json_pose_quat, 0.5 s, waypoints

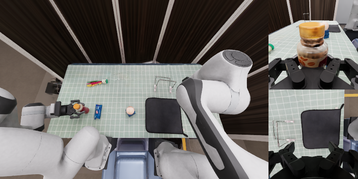R 336 -250 324, 3 -1 -100, -100 -1 -3, 85. L 241 399 105, 28 -91 -30, -96 -29 -2, 47. Camera 121 4 858, 38 4 -92, 10 -99 1
{"right": {"position": [0.336, -0.250, 0.324], "rotation": [0.007, -0.710, 0.704, -0.014], "gripper": 0.085}, "left": {"position": [0.241, 0.399, 0.105], "rotation": [0.348, 0.644, -0.482, 0.481], "gripper": 0.047}}

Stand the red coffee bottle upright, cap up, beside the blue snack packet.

{"left": {"position": [0.229, 0.393, 0.094], "rotation": [0.362, 0.639, -0.481, 0.478], "gripper": 0.007}}
